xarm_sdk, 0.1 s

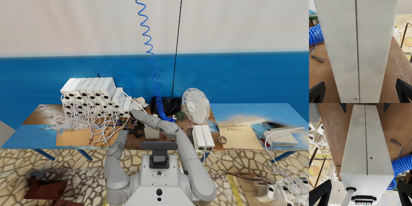R 654 162 279, 1 -38 -92, 100 5 -1, 88. L 655 194 102, 3 -99 -16, -100 -3 0, 90. Camera -122 2 1424, 69 3 -72, 1 -100 -3
right.set_servo_cartesian([654.3, 162.2, 279.0, -179.7, 22.5, 92.9])
right.set_gripper_position(834)
left.set_servo_cartesian([655.3, 193.6, 101.8, 178.6, -81.1, -87.1])
left.set_gripper_position(846)

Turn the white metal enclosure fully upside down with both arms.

right.set_servo_cartesian([657.0, 153.0, 266.4, -180.0, 22.5, 91.9])
right.set_gripper_position(850)
left.set_servo_cartesian([656.5, 174.1, 101.3, 178.9, -82.2, -87.8])
